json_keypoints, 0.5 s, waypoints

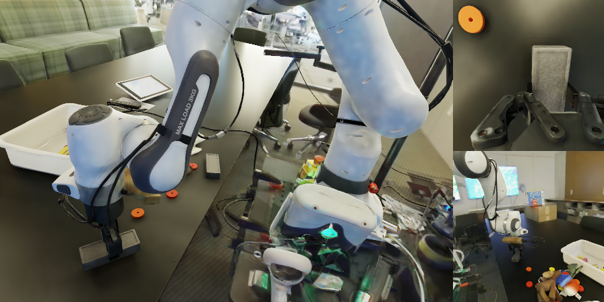R 491 299 46, -1 0 -100, -76 64 1, 48. Camera 182 641 604, 17 -83 -52, -95 -28 14
{"arm": {"points": [492.5, 299.0, 166.4, 517.2, 277.3, 46.0, 464.9, 321.4, 46.8]}}

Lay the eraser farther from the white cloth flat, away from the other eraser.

{"arm": {"points": [494.5, 300.6, 145.6, 504.8, 291.9, 25.5, 483.1, 310.2, 25.7]}}
